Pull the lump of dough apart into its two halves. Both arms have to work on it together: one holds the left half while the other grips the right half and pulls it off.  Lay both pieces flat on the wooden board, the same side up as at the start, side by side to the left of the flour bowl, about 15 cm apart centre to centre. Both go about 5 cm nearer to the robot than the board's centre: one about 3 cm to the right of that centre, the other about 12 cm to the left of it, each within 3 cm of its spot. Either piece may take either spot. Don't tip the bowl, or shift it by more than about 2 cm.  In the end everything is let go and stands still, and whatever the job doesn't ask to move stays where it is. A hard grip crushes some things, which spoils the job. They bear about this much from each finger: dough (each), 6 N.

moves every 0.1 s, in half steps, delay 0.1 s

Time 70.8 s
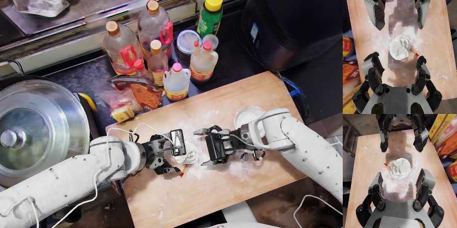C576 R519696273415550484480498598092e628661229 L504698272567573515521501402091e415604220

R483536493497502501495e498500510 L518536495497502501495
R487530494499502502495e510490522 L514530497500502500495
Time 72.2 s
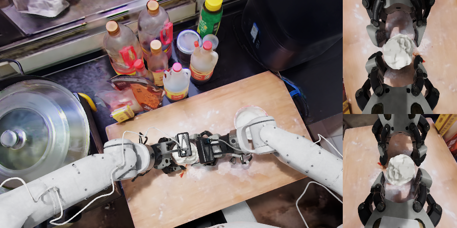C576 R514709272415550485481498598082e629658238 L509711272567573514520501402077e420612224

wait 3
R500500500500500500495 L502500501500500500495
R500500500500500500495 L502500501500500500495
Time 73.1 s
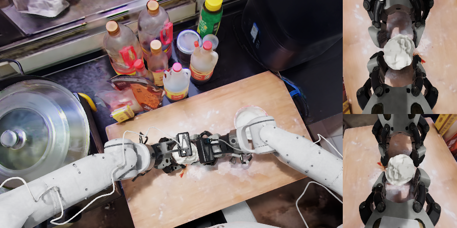C576 R514709272415550485481498598074e629658238 L509711272567573514520501402070e420612225

R500500500500500500495 L501500498500500500495
R500500500500500500495 L501500498500500500495
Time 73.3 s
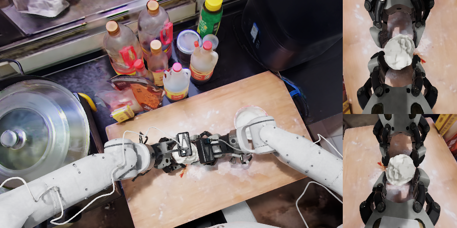C576 R514709272415550484481499598071e629658238 L509711272567573514520501402067e420612225

R500500500500500500495 L501500498500500500495
R500500500500500500495 L501500498500502500495
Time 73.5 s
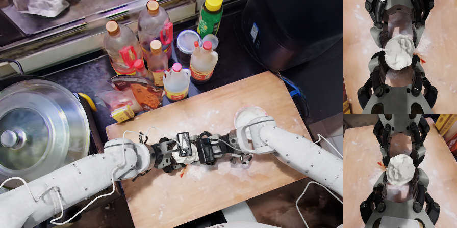C576 R514709272415550484481499598069e629658238 L509711272567573514520501402065e420612225

R500500500500500500495 L501500498500502500495
R500500500500500500495 L501500498498500499495
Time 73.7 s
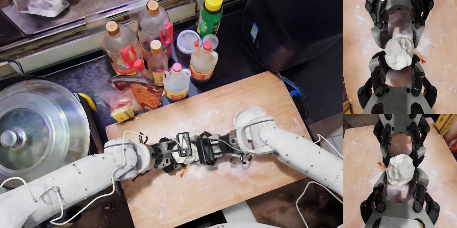C576 R514709272415550484481499598067e629658238 L509711272567573514520501402063e420612225

R499500502500500500495 L501500498498500499495
R499500502500500500508 L501500498500500500508
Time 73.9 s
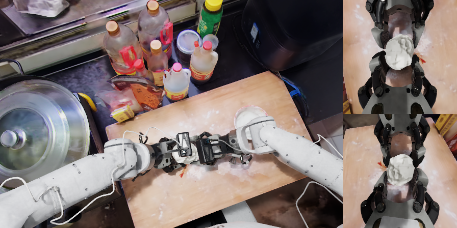C576 R514709271415550484481499598066e629658238 L509711272567573514520501402062e420612225

hold
hold
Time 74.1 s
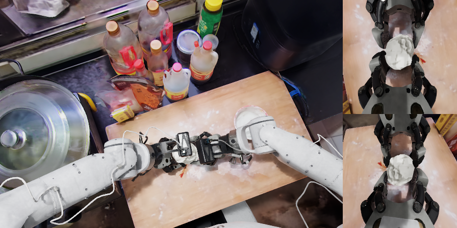C576 R514709271415550484481499598066e629658238 L509711272567573514520501402062e420612225

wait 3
R504500502
R506498502
R512498503
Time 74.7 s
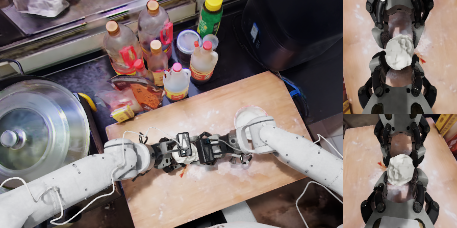C576 R514709271415550484481499598066e629658238 L509711272567573514520501402062e420612224

R514498504e518476519
R517498505e522470525
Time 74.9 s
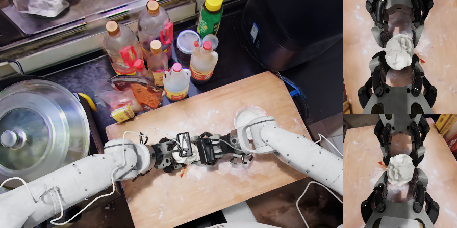C576 R515709271414549484481499598066e630657239 L509710272567573514520501402062e420612224

R519496506
R519494497 L497500503
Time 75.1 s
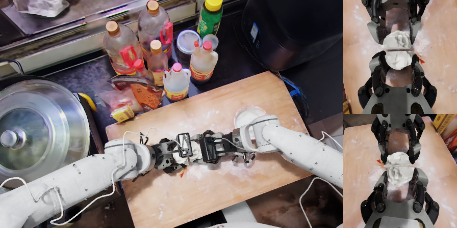C576 R517709273415550485482498598066e632654241 L509711271567573514520501402062e420612224

R518492495 L497500503
R515494496 L498500504
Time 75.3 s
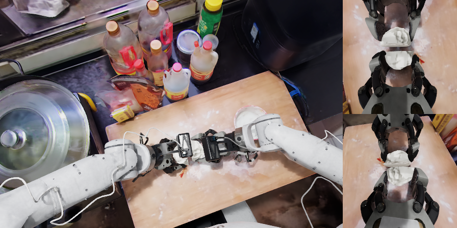C576 R518708274415550485482498598066e633653242 L509711271567573514520501402062e420612224

R519490495e520470513 L498500504
R525484498e525462517 L498500504
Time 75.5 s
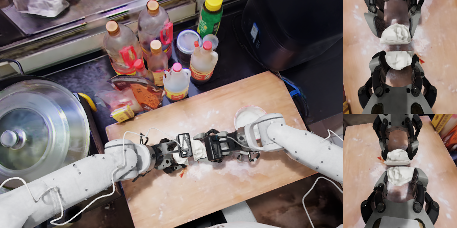C576 R520707274414550485482498598066e635651242 L509711271567573514520501402062e420612224

R517490496
R505496493
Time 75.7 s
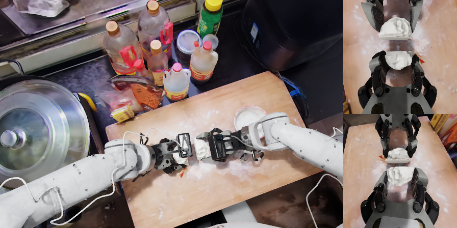C576 R522706274415550485482498598066e637648244 L509711271567573514520501402062e420612224

R499498491
R501498494
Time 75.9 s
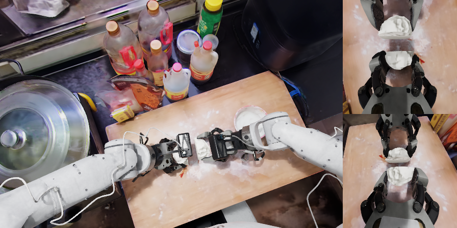C576 R522706274415550485482498598066e637647244 L509711271567573514520501402062e420612224

R501498494
R499500491
R499500493
R500500496
hold
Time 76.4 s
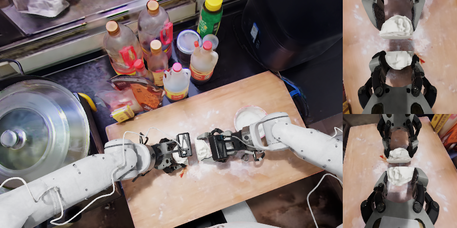C576 R522706274415550485481498598066e637647244 L509711271567573514520501402062e420612225

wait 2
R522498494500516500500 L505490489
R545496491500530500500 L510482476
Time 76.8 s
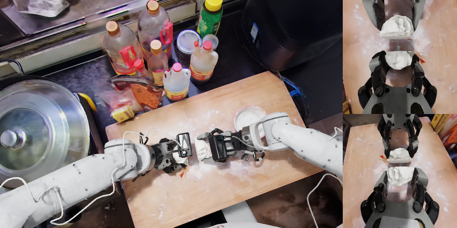C576 R523705274414549487484498599066e639646243 L509710271567573514520501402062e420612224

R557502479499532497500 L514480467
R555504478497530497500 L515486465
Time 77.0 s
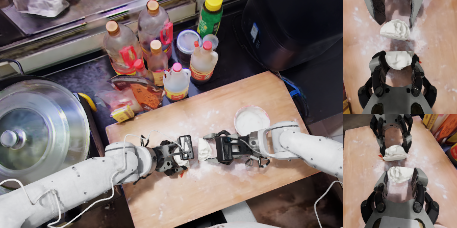C576 R528705274413549498496497600065e643639241 L510709269567573515520501402062e419611224

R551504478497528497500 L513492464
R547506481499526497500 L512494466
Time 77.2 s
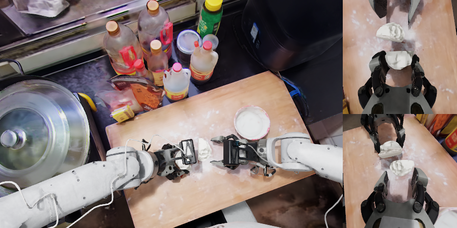C576 R533705272413549508508498600065e647631241 L512708266567573515520501402062e418611223

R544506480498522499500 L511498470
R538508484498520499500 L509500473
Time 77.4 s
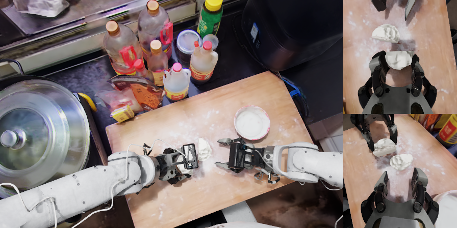C576 R537705271415549517518498598065e649625242 L513707263567573515520501402062e418611222

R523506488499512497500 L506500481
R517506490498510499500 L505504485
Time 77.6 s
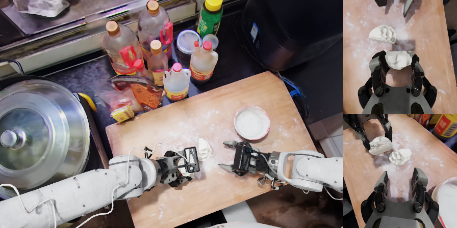C576 R541705270416549522524498597065e650621243 L514707261567573515520501402062e417611222

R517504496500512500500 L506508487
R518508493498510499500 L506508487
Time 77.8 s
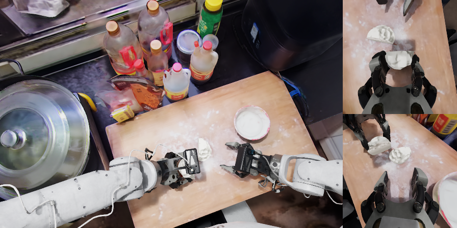C576 R542705270417549526528498596065e650619244 L514708260567573515520501402062e417611222

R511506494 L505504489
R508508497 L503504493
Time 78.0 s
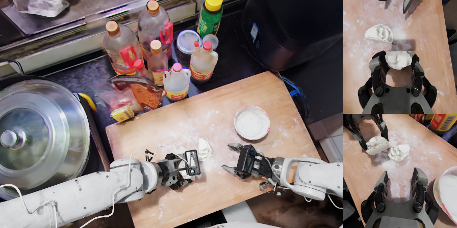C576 R544706269418549528531499595065e650618244 L514708259567573515520501402062e417612222

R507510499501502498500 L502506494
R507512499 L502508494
